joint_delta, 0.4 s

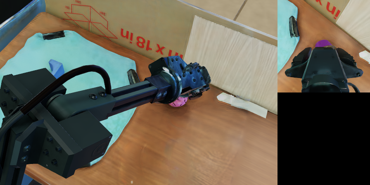R joints -15 27 7 30 43 -76, 405 -55 29, 35 27 -90, 64 -77 2, 55. Camera 44 -192 608, 47 29 -83, 52 -85 0

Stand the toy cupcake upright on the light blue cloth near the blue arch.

R487528451493572415501
